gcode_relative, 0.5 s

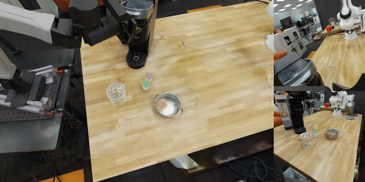R 563 95 322, 82 56 -7, 52 -79 -32, 56. Camera 542 -358 664, 3 45 -89, 100 -7 -1

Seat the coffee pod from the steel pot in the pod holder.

G91 G1 X3.0 Y10.0 Z41.5 A0.2 B-0.4 C0.3 S57.4
